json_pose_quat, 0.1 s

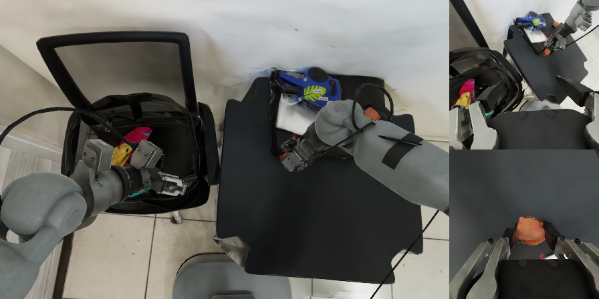R 491 -142 44, -8 13 -99, 73 68 3, 51. L 434 171 268, 29 -53 -80, -51 -79 34, 100. Camera 345 87 894, 21 -3 -98, 1 -100 3
{"right": {"position": [0.491, -0.142, 0.044], "rotation": [0.064, -0.398, -0.914, -0.044], "gripper": 0.051}, "left": {"position": [0.434, 0.171, 0.268], "rotation": [0.234, 0.923, -0.222, 0.212], "gripper": 0.100}}

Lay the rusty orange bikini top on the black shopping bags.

{"right": {"position": [0.494, -0.156, 0.047], "rotation": [0.063, -0.409, -0.909, -0.045], "gripper": 0.048}, "left": {"rotation": [0.233, 0.923, -0.222, 0.212]}}
